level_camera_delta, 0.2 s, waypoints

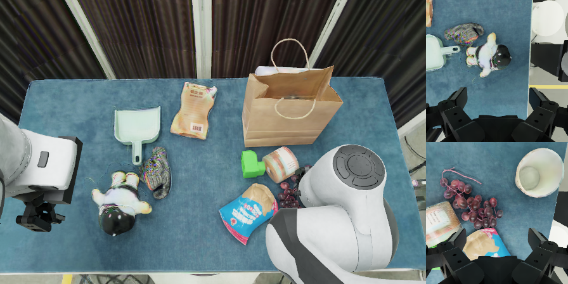R 207 734 135, 3 100 2, 10 2 -100, 85. L -273 550 126, 0 100 0, -3 0 -100, 85. Camera 866, -1 93 38, 100 1 0

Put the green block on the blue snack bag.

R430508556502498473499
